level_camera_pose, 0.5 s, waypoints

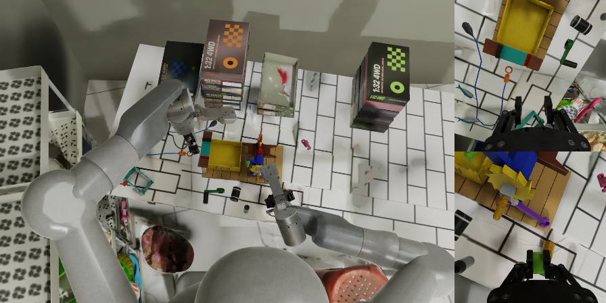R 177 1151 329, 1 81 59, 94 -21 28, 13. L -81 1027 442, 13 99 3, 26 -1 -97, 30. Camera 1236, 1 93 38, 100 -2 0
R544788332501581559594479528013 L480757360513599503526499403030

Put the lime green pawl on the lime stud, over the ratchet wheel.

R538767343496554584570442541001
